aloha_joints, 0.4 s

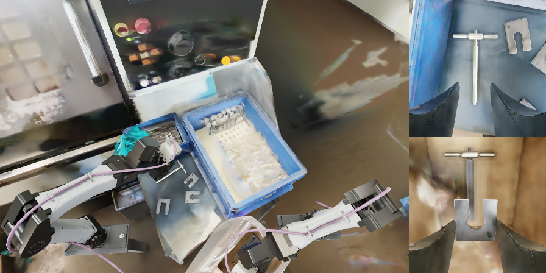R joints 109 81 35 -24 -7 -21, -87 -171 105, -23 27 -93, 75 66 1, 50. L joints -46 81 50 -21 7 10, 230 141 198, 35 -54 -77, -85 -53 -1, 37. Camera -96 4 1068, 46 -2 -89, -6 -100 0
[-0.799, 1.408, 0.881, -0.362, 0.128, 0.175, 0.42, 1.906, 1.416, 0.616, -0.426, -0.122, -0.369, 0.57]

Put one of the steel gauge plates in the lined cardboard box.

[-0.793, 1.423, 0.854, -0.337, 0.132, 0.166, 0.42, 1.910, 1.544, 0.576, -0.314, -0.103, -0.349, 0.08]
